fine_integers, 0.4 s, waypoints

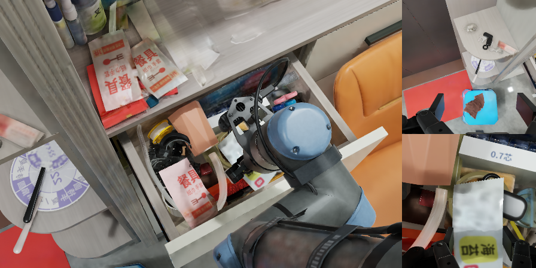R 584 -173 78, 23 9 -97, 50 -87 4, 61. L 373 370 644, 50 3 -86, 3 -100 -2, 88. Camera 304 -33 891, 40 -6 -92, -15 -99 0
58367,-17302,7756,-29867,-8063,-3891,6070,37289,37043,64370,-30046,-345,-8077,8755

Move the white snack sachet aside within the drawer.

58881,-17456,9366,-30196,-7538,-2531,2132,37290,37044,64372,-30046,-344,-8077,8760
